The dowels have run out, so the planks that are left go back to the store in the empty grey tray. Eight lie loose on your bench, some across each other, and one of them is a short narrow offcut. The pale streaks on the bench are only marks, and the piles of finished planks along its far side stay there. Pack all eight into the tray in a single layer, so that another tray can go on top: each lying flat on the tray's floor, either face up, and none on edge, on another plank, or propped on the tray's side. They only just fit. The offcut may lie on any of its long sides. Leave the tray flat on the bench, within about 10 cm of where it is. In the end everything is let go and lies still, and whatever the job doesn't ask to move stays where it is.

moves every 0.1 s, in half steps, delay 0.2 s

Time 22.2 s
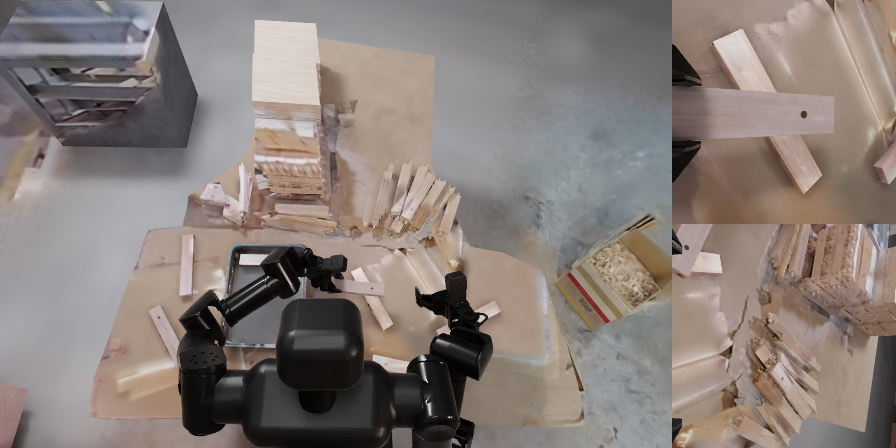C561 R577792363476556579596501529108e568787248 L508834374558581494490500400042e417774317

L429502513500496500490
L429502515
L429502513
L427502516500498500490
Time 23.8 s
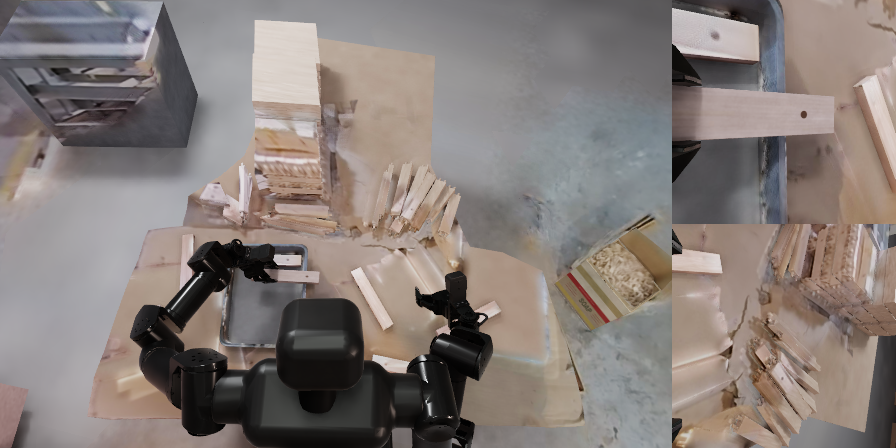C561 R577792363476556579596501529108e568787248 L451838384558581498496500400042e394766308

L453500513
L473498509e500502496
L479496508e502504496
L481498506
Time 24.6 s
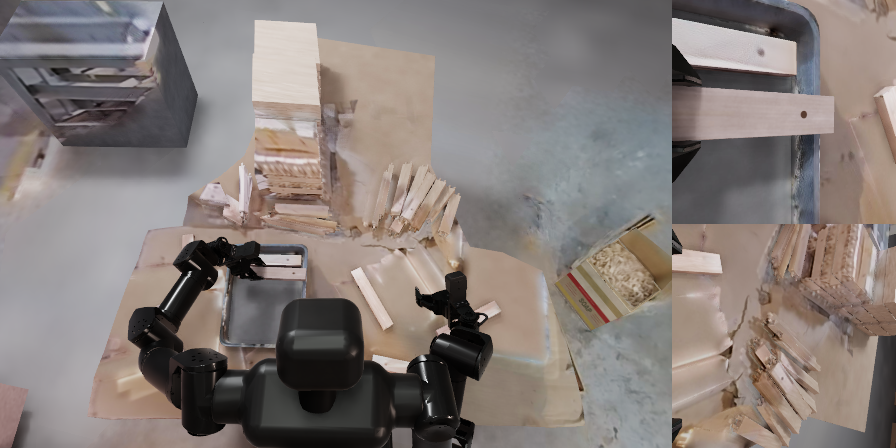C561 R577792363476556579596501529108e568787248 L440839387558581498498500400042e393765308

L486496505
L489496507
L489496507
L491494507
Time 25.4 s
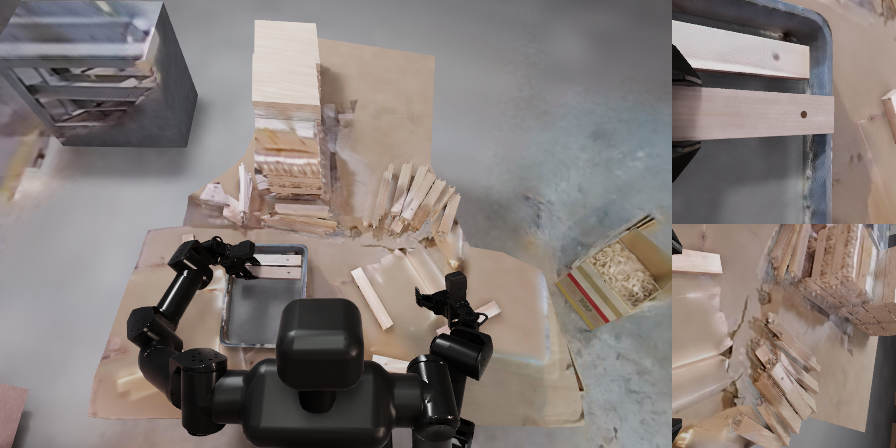C561 R577792363476556579596501529108e568787248 L436840387558581499498500400042e393764309

L500496504
L500494504
L500494504
L500494504
L500494504
L500494504
L502496502
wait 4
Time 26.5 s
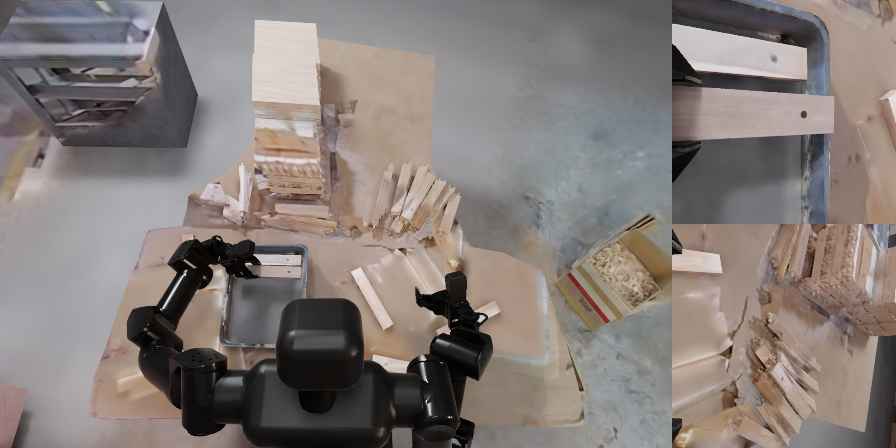C561 R577792363476556579596501529108e568787248 L436839388558581499498500400042e393764309

L498502502
L498504502
L500506504
L503506506
L501508506
L501508506
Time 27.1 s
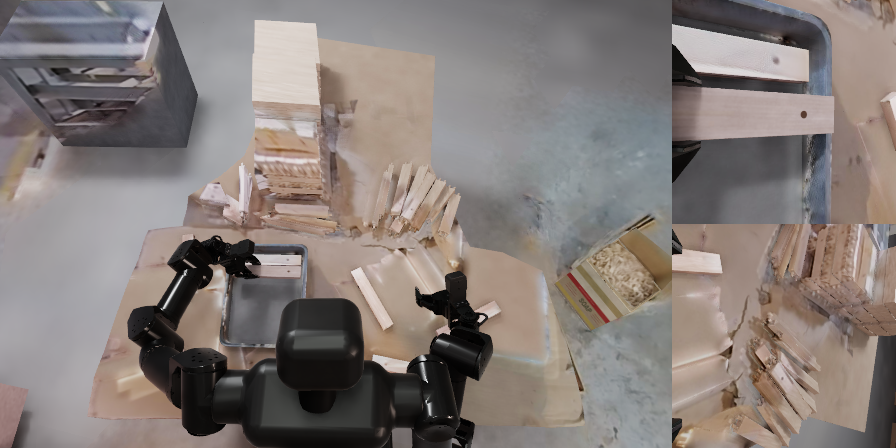C561 R577792363476556579596501529108e568787248 L436840388559581499498500400042e394765309

L501508506
L501508506
L501508506
L501508506
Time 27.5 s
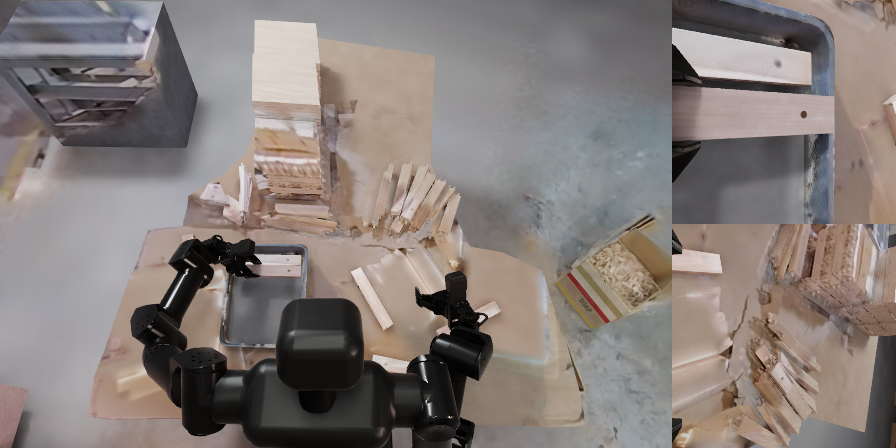C561 R577792363476556579596501529108e568787248 L436841390559581499499500400042e395765311

L501508506
L501508506
L501508506
L500508504
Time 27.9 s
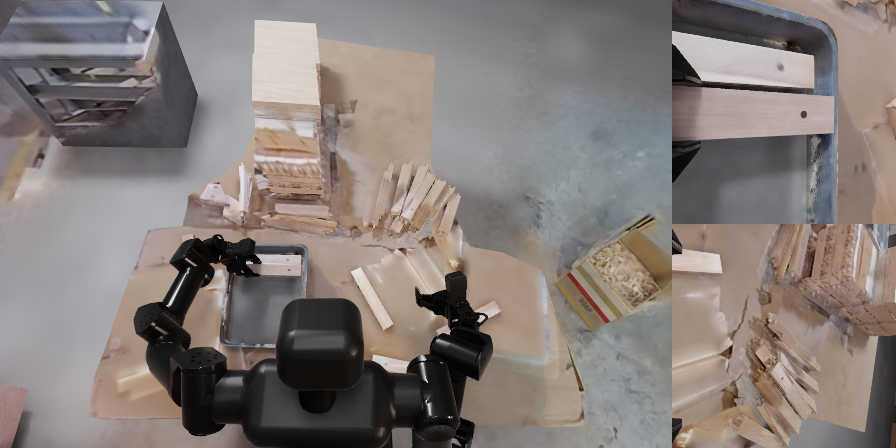C561 R577792363476556579596501529108e568787248 L436843391559581499499500400042e397765313

L500510504
L500510502
L502510502
L502510502
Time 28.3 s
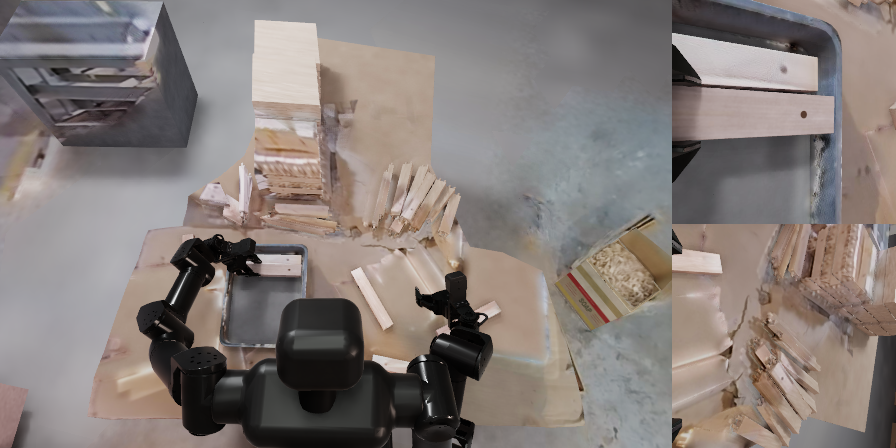C561 R577792363476556579596501529108e568787248 L436844392559581499498500400042e399766314

L503508506
L501506508
L499502510
L499502508
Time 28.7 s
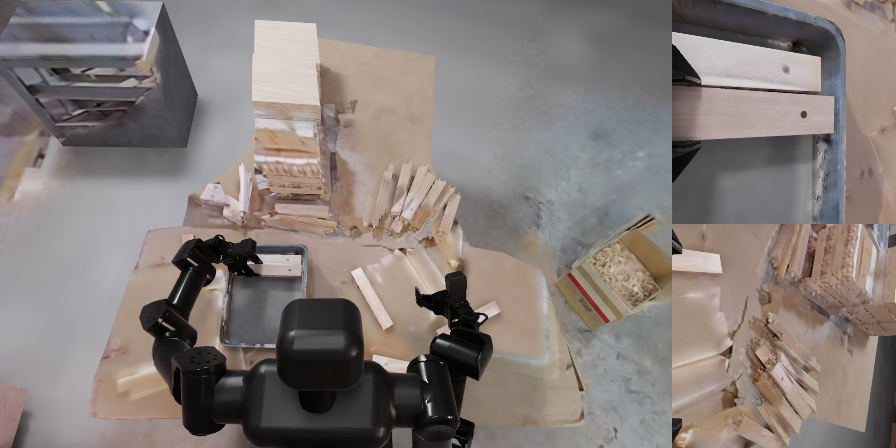C561 R577792363476556579596501529108e568787248 L436846392559581499498500400042e401766315

L501500510
L501502510
L501500510
L501500510
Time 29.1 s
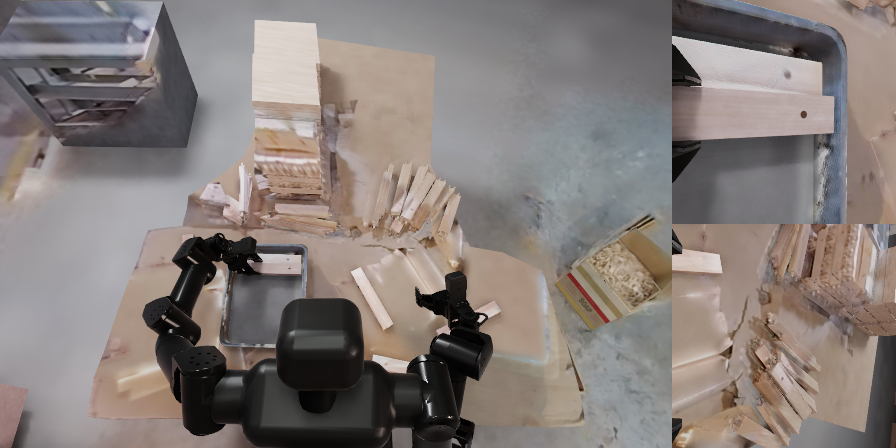C561 R577792363476556579596501529108e568787248 L436846394559581499498500400042e403765318

L501500510
L501502510
L501502510
L501500510
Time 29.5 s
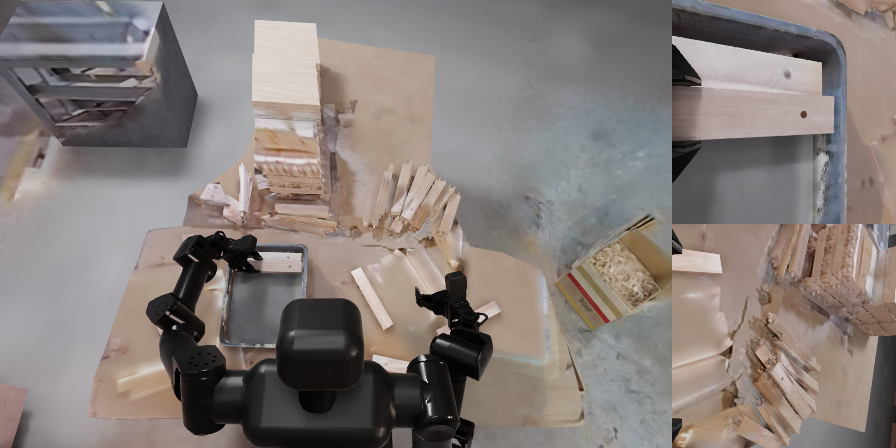C561 R577792363476556579596501529108e568787248 L436846396559581499498500400042e405765320

L501502508
L501506506
L500506504
L500506504
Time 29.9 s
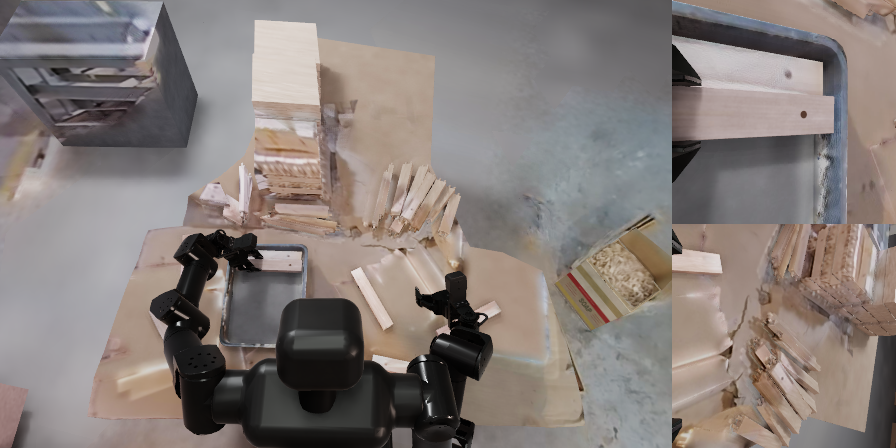C561 R577792363476556579596501529108e568787248 L436847397559581499498500400042e408764323

L500506502
L500500500
L500500500
hold
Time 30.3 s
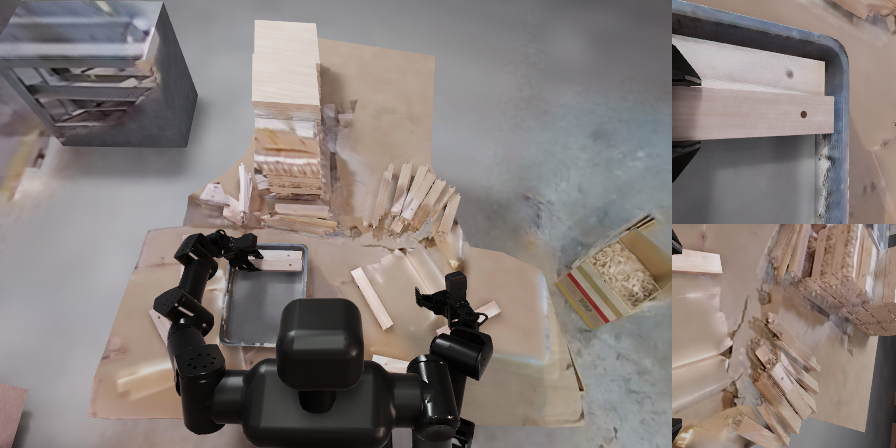C561 R577792363476556579596501529108e568787248 L436847398559581499498500400042e411764325

hold
hold
hold
hold
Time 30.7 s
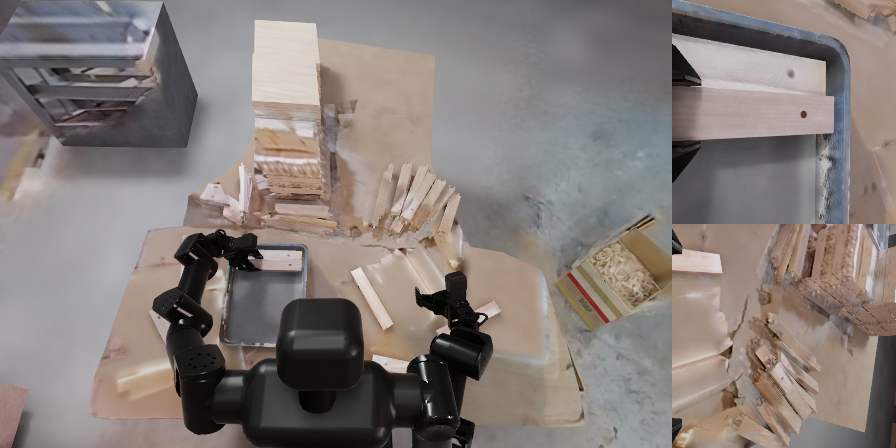C561 R577792363476556579596501529108e568787248 L436847398559581499498500400042e410764324

hold
L500500500500500498514
L500500500500500498509
L500500500500500500506
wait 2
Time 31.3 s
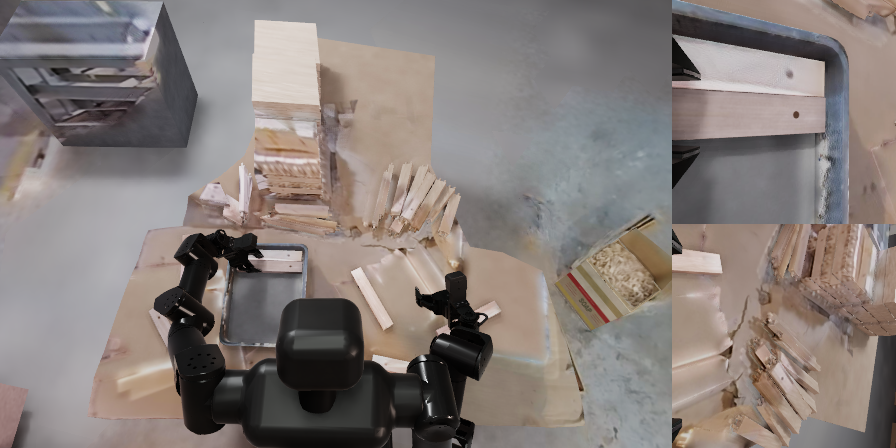C561 R577792363476556579596501529108e568787248 L436847398559581499498500400050e411763325

L496504496
L496488496498494502500
L498470496498488502500
L494452497500484502508
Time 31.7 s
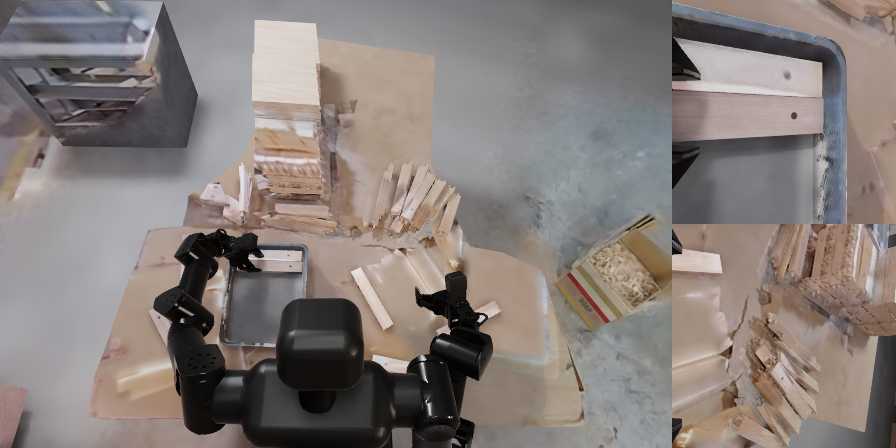C561 R577792363476556579596501529108e568787248 L436846398559581499499500400050e409764324

L487448495500482502508
L469460495500474504507
L457474494500468504500
L449486491498466504500
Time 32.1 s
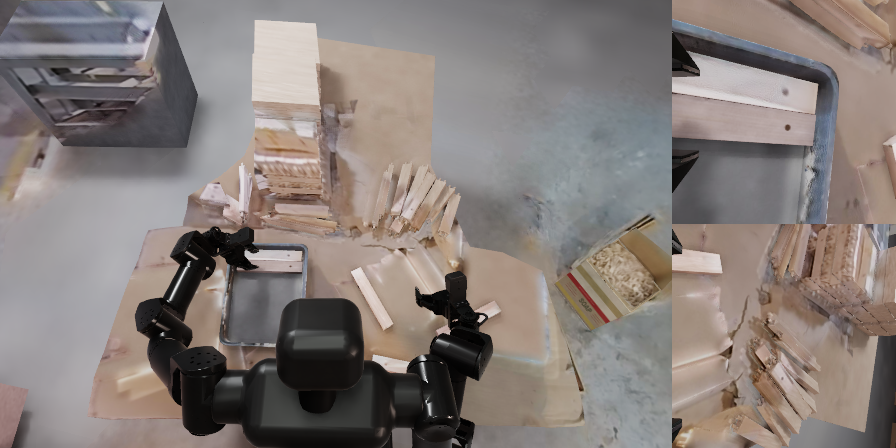C561 R577792363476556579596501529108e568787248 L433838399556582507513500401057e397764314

L447490494498464504500
L447492494497464506500
L447492494497464506500
L447492495498464504505
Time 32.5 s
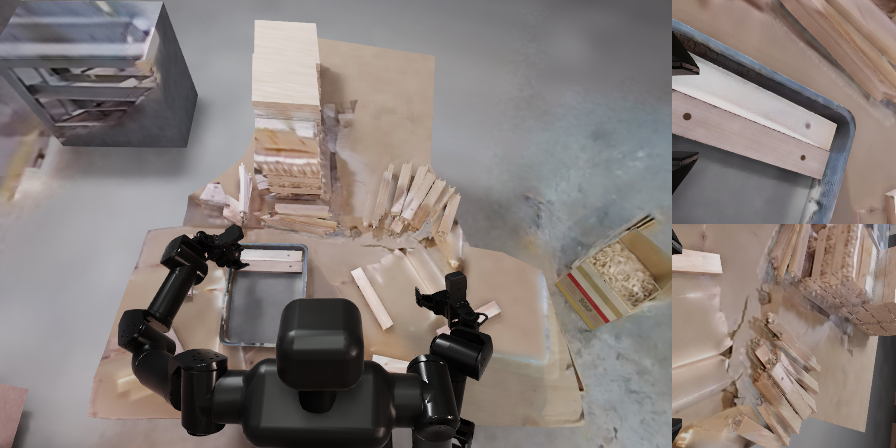C561 R577792363476556579596501529108e568787248 L423834398550584520538500407058e389762305

L445494494496464504505
L445496494494464505505e496508476
L445494496496464504500e500512480
L447496495496462502500
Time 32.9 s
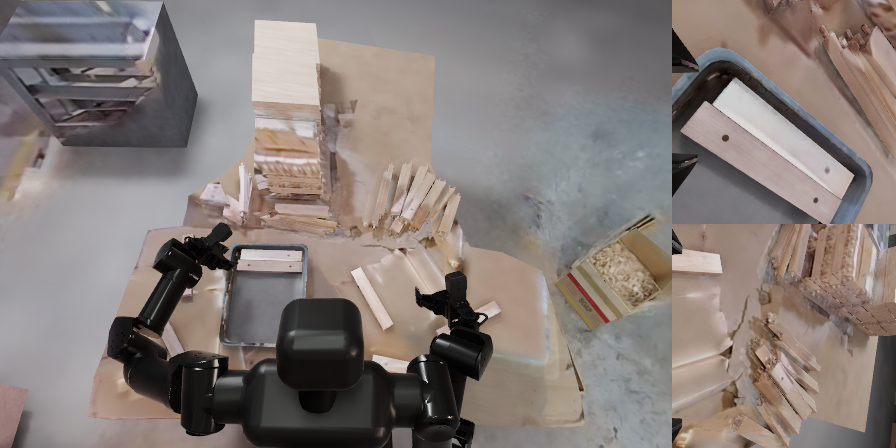C561 R577792363476556579596501529108e568787248 L412833398539587530561500421062e385762300

L449498495496462502500
L451500497496464502500
L453502497494464503500
L451502497494462501500
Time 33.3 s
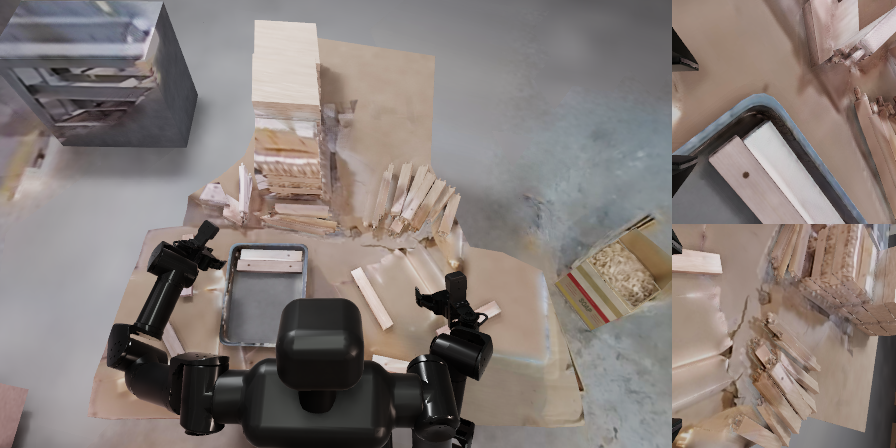C561 R577792363476556579596501529108e568787248 L400832397527589537580501440064e385764297

L453502497496462500500
L449504497494462501500
L453506497494464501500
L452502501496464500500
